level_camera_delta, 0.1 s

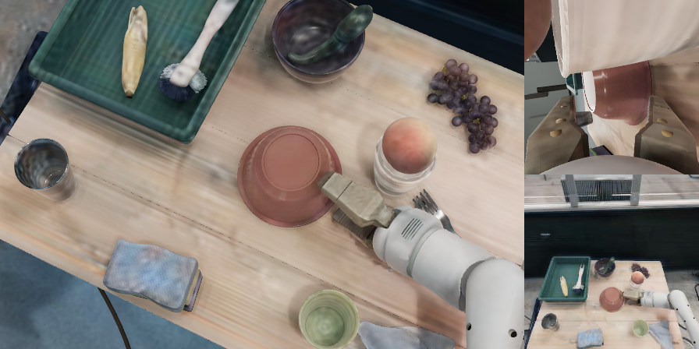R 105 1040 312, -71 40 58, 31 92 -25, 83. Camera 1101, 0 95 32, 100 0 0

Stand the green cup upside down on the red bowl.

R516479486499500500534
